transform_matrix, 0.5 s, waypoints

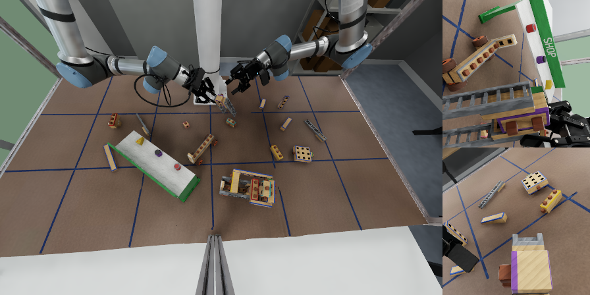R 326 22 269, 6 75 -66, 83 -41 -39, 31. L 296 100 307, 35 -80 -49, 9 -49 87, 78. Camera 857 1 809, -41 7 -91, 6 100 5
right matrix: 0.561 0.826 0.057 0.326 0.524 -0.408 0.748 0.022 0.641 -0.390 -0.661 0.269; gripper: 0.031
left matrix: 0.932 0.089 0.352 0.296 0.348 -0.494 -0.797 0.100 0.103 0.865 -0.491 0.307; gripper: 0.078

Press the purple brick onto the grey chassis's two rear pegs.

right matrix: 0.590 0.802 0.092 0.318 0.467 -0.431 0.772 0.024 0.659 -0.412 -0.629 0.268; gripper: 0.000
left matrix: 0.917 0.153 0.368 0.289 0.395 -0.478 -0.785 0.099 0.056 0.865 -0.499 0.309
